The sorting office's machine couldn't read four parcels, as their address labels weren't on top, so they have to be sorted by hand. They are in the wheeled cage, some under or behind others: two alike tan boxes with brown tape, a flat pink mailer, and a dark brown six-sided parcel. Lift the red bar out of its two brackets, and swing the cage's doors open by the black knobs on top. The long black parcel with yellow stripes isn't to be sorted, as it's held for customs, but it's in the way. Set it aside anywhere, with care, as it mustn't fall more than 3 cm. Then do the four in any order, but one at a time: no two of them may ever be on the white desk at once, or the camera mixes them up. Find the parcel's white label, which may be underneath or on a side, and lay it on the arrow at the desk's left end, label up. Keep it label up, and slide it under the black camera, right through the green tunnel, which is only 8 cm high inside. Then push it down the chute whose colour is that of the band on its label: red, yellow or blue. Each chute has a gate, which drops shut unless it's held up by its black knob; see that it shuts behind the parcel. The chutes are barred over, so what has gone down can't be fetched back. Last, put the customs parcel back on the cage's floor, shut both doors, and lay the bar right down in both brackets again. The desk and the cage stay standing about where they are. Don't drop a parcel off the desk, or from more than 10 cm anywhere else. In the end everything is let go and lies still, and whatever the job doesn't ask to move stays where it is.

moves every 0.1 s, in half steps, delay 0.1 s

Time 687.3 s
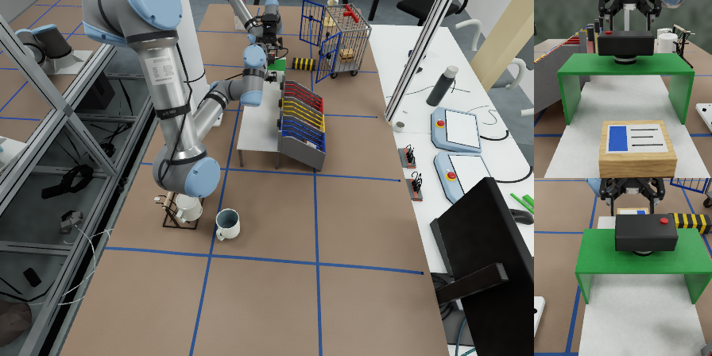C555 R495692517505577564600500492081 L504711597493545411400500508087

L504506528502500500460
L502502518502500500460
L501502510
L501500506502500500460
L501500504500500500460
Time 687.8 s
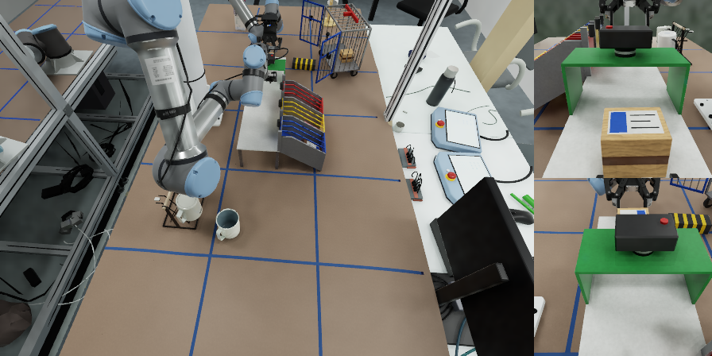C555 R495692517505577564600500492081 L504712600493545411400500508047

L501500504500500500469
L500500502500500500469
L500498500500500500478
L500500500500500500492
hold
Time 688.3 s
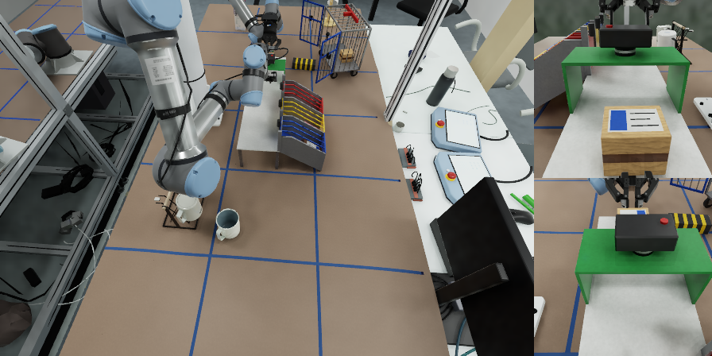C555 R495692517505577564600500492081 L504712601493546411400500508016

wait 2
L498502486502500500500
L497502474504500499500
L494504454506500499500
L492504437506500499500
L491502412
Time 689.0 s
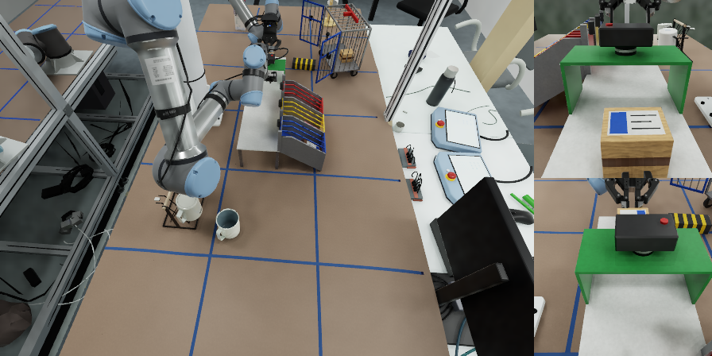C555 R495692517505577564600500492081 L504712597493547412400500508016

L488502393
L488500375
L487500365
L486500359
L485500355
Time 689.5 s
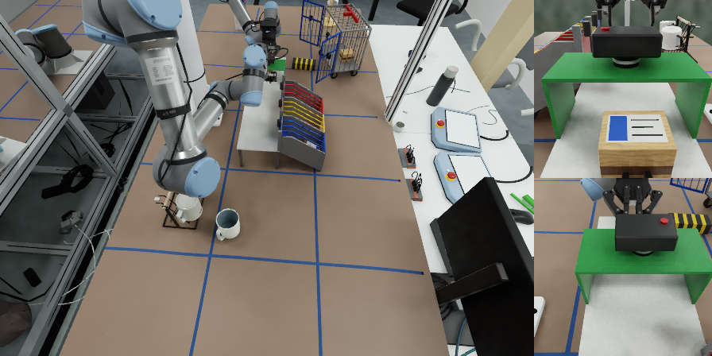C555 R495692517505577564600500492081 L503713580493548413400500508016

L486500359
L486498363
L489498384
L490498405
L494500434
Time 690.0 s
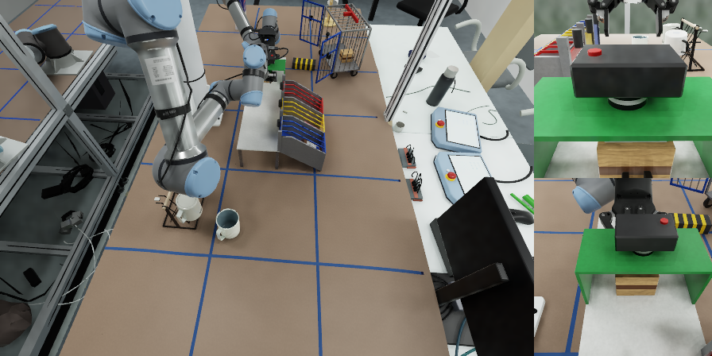C555 R495692517505577564600500492081 L501712561493548413400500508016

L495502460
L497502476
L498502488
L499502494
L499502496
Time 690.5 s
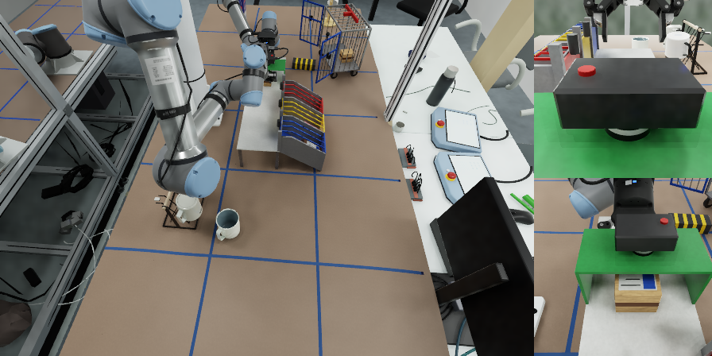C555 R495692517505577564600500492081 L501712556493548413400500508016

hold
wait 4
R502508512 L500496516
R503514524502500500500 L502494530
R507532554506500499500 L503488558
R510548579510498499500 L507480584
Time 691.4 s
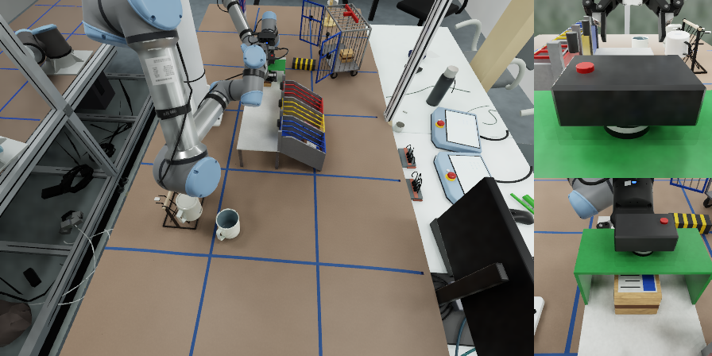C555 R496693519505576564600500492081 L500712557493548413400500508016

R513562601512498498506 L511468599
R515572617514498498506 L512460607502500500500
R515572615512500498506 L520430594508502499500
R512568609510500499506 L524404578514504498500
R510562597508500499500 L531378554518508498500
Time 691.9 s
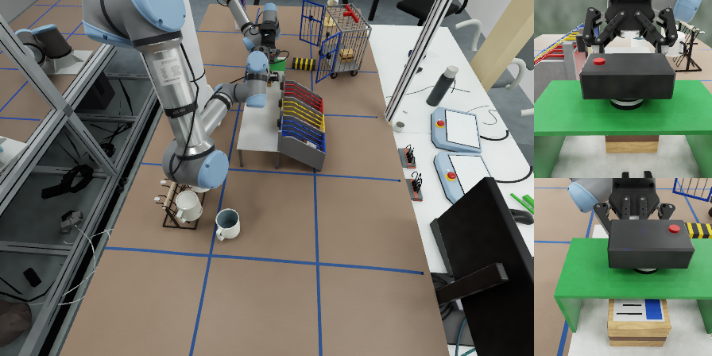C555 R498703534505572569600500492087 L502706571493550414400500508016

R507558586 L535360536522508497500
R505548570 L537350521524510497500
R503540554 L538344511526510497500
R503526536500500500460 L543348490526512497500
R501516522500500500460 L549352470528516496500
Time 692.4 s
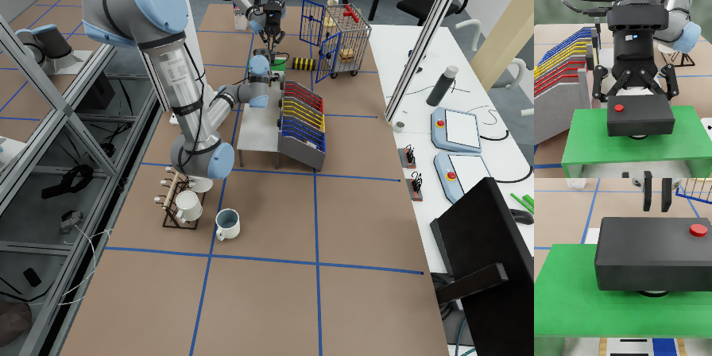C555 R499711545506571570600500492087 L508685575490560421401500513016

R500508512500500500460 L552374437526518495500
R499502506 L555394412526520495500
R498500502500500500460 L556424386522522495500
R498500502500500500460 L554446370520522495500
R497494494500500500460 L548468359518520496500
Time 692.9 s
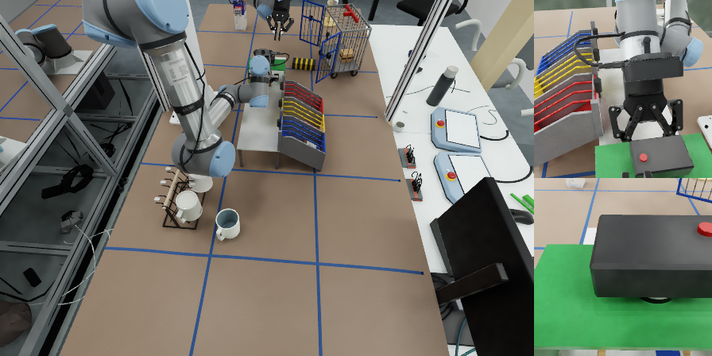C555 R499712546506571570600500492067 L516670563484571431403500523016

R498486486500500502460 L543482351516520496500
R492484457500508502490 L535494346514516496506
R489486429500514500490 L524504342512514498506
R488486393500532500490 L514512339508510499512
R485488367500544500490 L505518338506508499512
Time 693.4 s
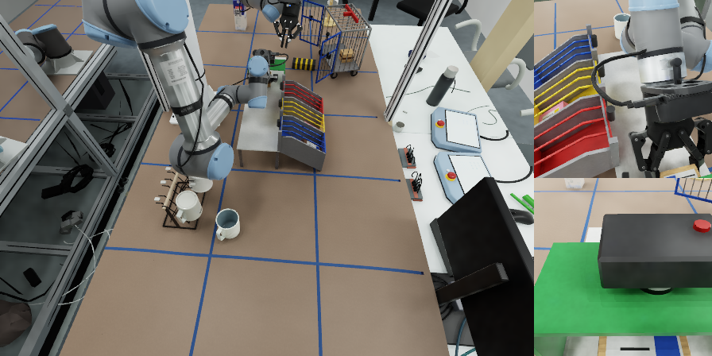C555 R498710541508571570599500488067 L522668540479576438405500532021

R487488348500576500490 L497522337502504500511
R493486336502604500490 L491526338502502500510
R498484329502628500490 L489528338500502500512
R502480324502644500490 L487530338500500500510
R505480318502648498490 L485530339500500500511
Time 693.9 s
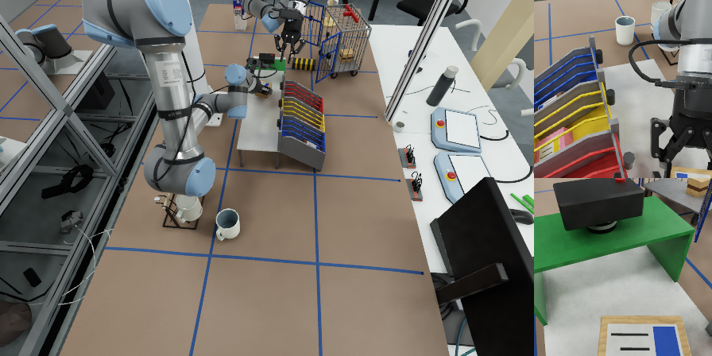C555 R497710518540572558582501443067 L522673516478577440406500533032

R504478312500646498490 L485530339500500500510
R505482304499626496490 L485530339500500500508
R505488300499606496490 L485530339500500500506
R506494296499584496490 L485530339
R506498296499568496490 L485528339
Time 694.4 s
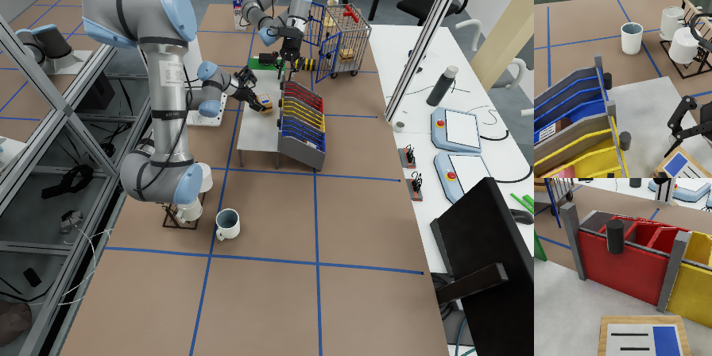C555 R498708489567572519528500404067 L520678492478577440406499533044

R507502300499558496490 L485528339
R507504304500552498490 L486528341
R506506328500544498490 L486526357
R507504350500538498490 L487522371
R506508392500526498490 L488518393
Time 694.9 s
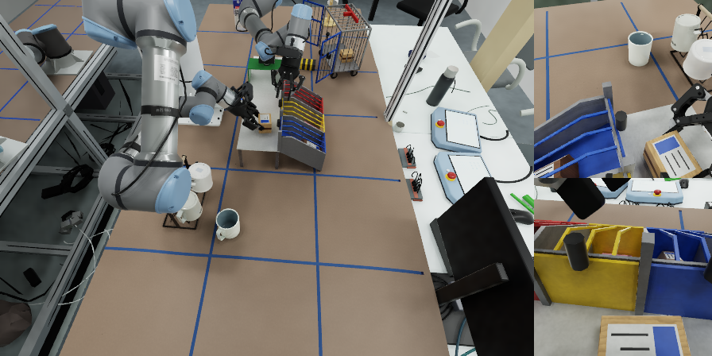C555 R498709461570571500500500400067 L518682469478577440406499533045

R505514427500518498490 L490516407
R502512455500510500490 L494510434
R503508475500506500490 L495506458
R502506486 L497502476
R501502492 L498500488
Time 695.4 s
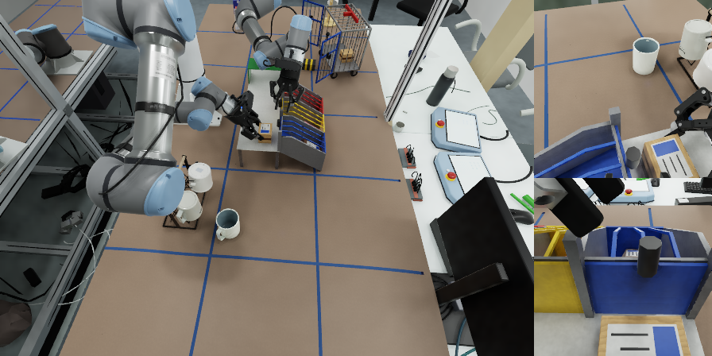C555 R499711453570571495493500400067 L517684458478577440406499533045

R501502494 L499498494
R501500496 L499498496
R501500496
hold
hold
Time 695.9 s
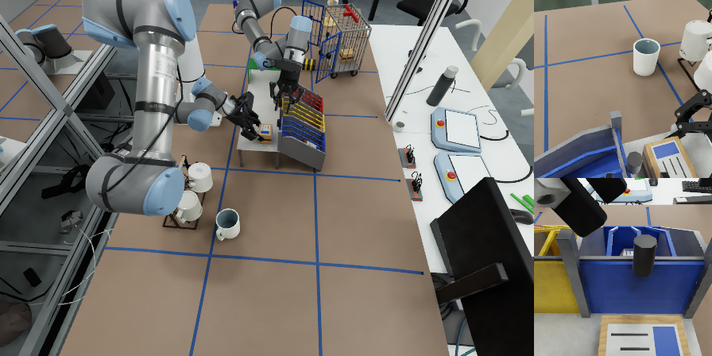C555 R499711452570571494492500400067 L517684457478577440406500533045

hold
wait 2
R500500500500500500521 L497510492
R500500500500500500521 L494520483
R500500500500500500521 L488534469
R500498500500500500521 L484548458
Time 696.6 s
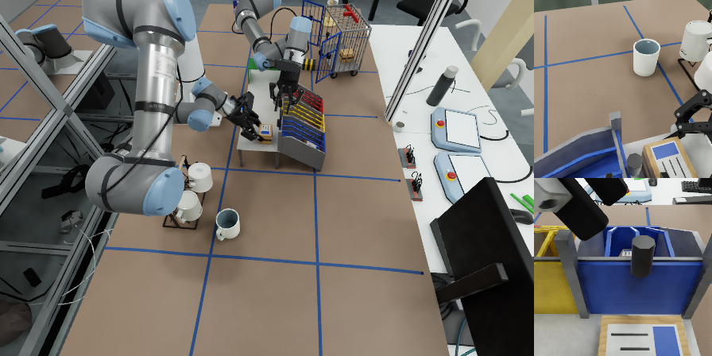C555 R499711452570571494492500400071 L517686456478577440406500533045

R490500501500500500517 L484548458
R480502503 L485544462
R462504505 L490530473500500500460
R446508505 L494518483500500500460
R446508505 L497510490500500500460
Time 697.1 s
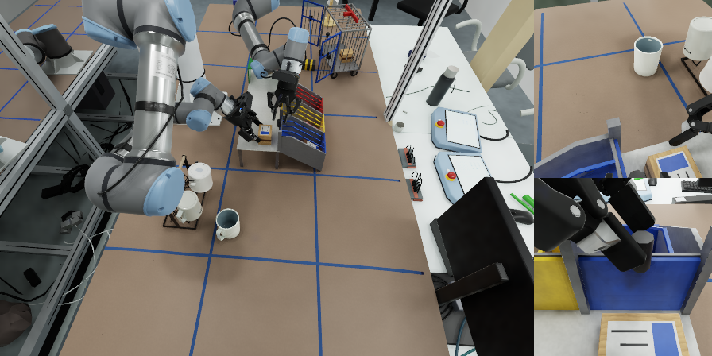C555 R496711452570571494492500400088 L514692451478577440406500533045

R452506504 L499504496
R466504504500500500460 L500502498500500500468
R478502503500500500460 L500500500500500500482
R488500502500500500460 L500486502500500500482
R492500501 L501474504500500500482
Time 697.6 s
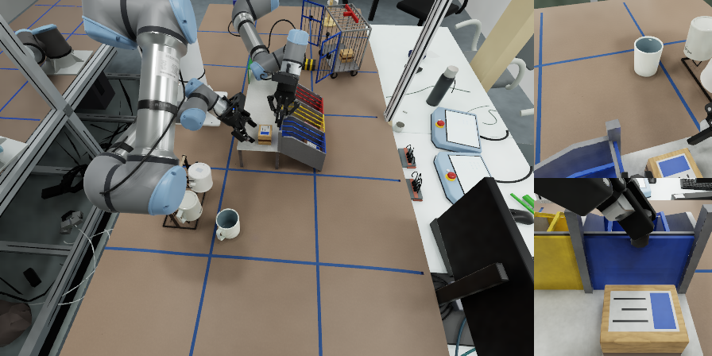C555 R491712452570571494492500400073 L514692450478577440406500533018

R496500501500500500460 L501452504
R496500501500500500460 L501434504
R508502501500500500469 L501424506
R520502499500500500469 L501418506
R544504496499500494481 L501426506
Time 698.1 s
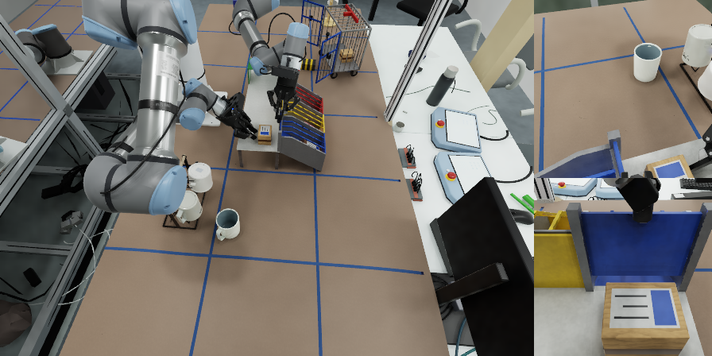C555 R490712452570571494492500400021 L514684450478577439406500533018

R566504496500500488500 L501436506
R586502495499500480500 L503454506
R600500493499500474500 L502470504
R608498492498500472500 L502480504
R610498492498500470500 L502488504
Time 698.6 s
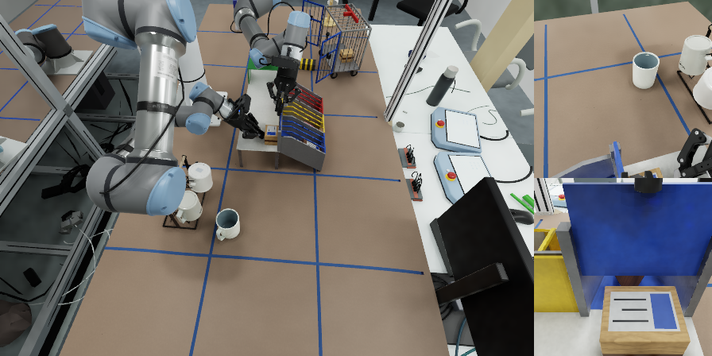C555 R501712452576565494492500400016 L514677450478577440406500533018

R594498492499500474500 L502492504
R578498494497500478500 L502494504
R554498495498500486500 L502496504
R534498498499500490500 L502496504
R520500499 L502496504
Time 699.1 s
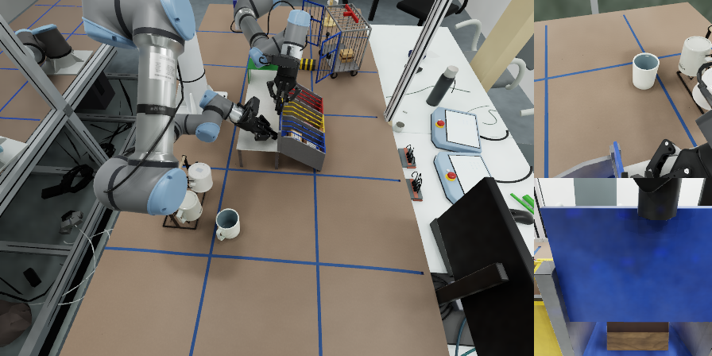C555 R513712451583555493492500400016 L514676450478577440406500533018

R510500501 L502498504
R506500501 L502498504
R504500501 L502498504
L502498504
L502498504
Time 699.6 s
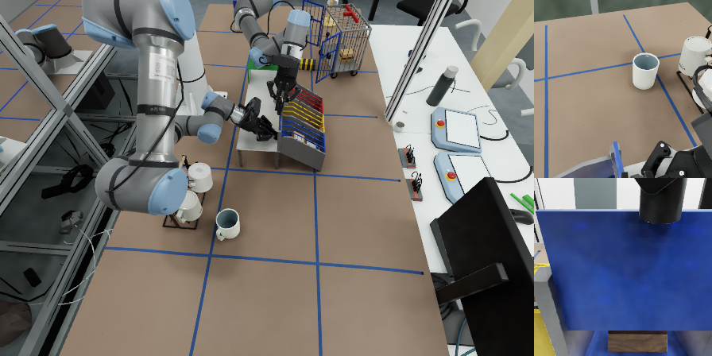C555 R514712451584554493492500400016 L514676450478577440406500533018

L502498504
L502498504
L502498504
L502498504
R484494500501500506500 L502510504
R470488502502500512500 L502522504
R432468505501500526500 L502544504
R398448507503500538500 L502564504
R388430508504500544500 L502580504
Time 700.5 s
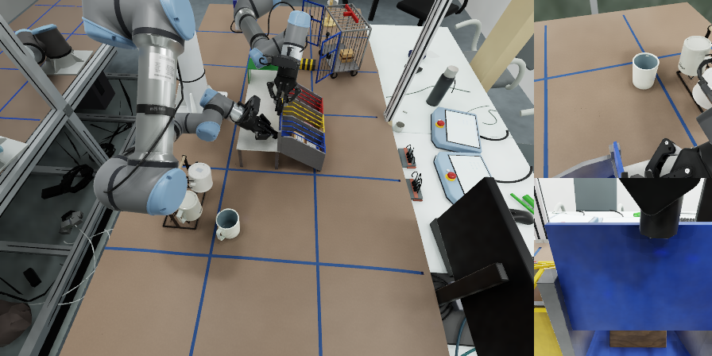C555 R510710451580559493492500400016 L514679450478576439406500534018

R386416507504500546500 L502588504
R408424504503500540500 L502580504
R428436503502500532500 L502570504
R452458500501500522500 L502548504500500500527
R472474500500500512500 L502532504500500500527
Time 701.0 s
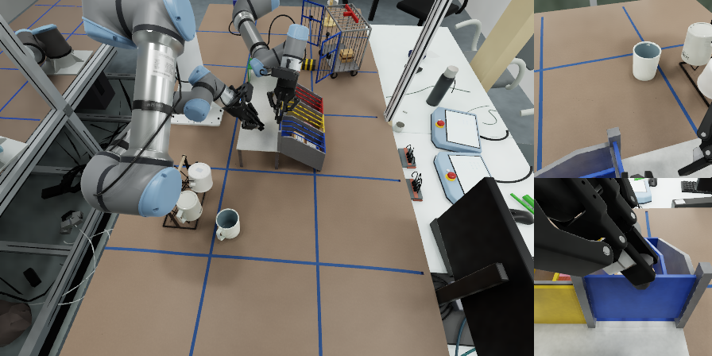C555 R496699452566575495492500400016 L514689450478576439406500534018

R484486500501500506500 L502520504500500500527
R492494499 L503512506502500500527
R494498499 L504492512502500500521
L506476517502500500506
L511434537
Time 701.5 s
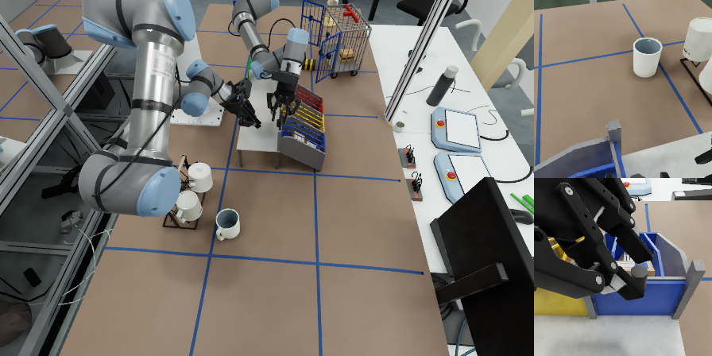C555 R494698452564576495492500400016 L514691451478577440406499534045

L519394554
R500496516500494500500 L524382608500488500500
R500494530500486500500 L526382656500476500500
R497484573500468498500 L525408709500462500500
R494476614500452498500 L523434745500452500500
